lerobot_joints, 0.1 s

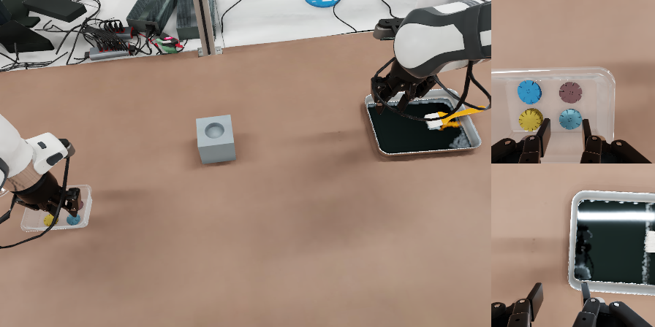R joints 11 13 -1 -122 3 136 9, 561 -410 152, 0 3 -100, 2 -100 -3, 49. L joints -11 14 -8 -141 7 154 -19, 447 377 44, -1 1 -100, -9 -100 -1, 40. Camera 57 -42 799, 52 -2 -85, -11 -99 -4
{"right_j1.pos": 11.5, "right_j2.pos": 12.8, "right_j3.pos": -0.6, "right_j4.pos": -121.8, "right_j5.pos": 3.1, "right_j6.pos": 136.3, "right_j7.pos": 8.5, "right_grip.pos": 56, "left_j1.pos": -11.2, "left_j2.pos": 14.1, "left_j3.pos": -7.7, "left_j4.pos": -141.4, "left_j5.pos": 6.6, "left_j6.pos": 154.4, "left_j7.pos": -19.0, "left_grip.pos": 46}

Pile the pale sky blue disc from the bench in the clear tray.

{"right_j1.pos": 11.5, "right_j2.pos": 12.8, "right_j3.pos": -0.6, "right_j4.pos": -121.8, "right_j5.pos": 3.1, "right_j6.pos": 136.3, "right_j7.pos": 8.5, "right_grip.pos": 57, "left_j1.pos": -10.5, "left_j2.pos": 3.8, "left_j3.pos": -8.7, "left_j4.pos": -143.5, "left_j5.pos": 1.5, "left_j6.pos": 146.6, "left_j7.pos": -15.3, "left_grip.pos": 45}
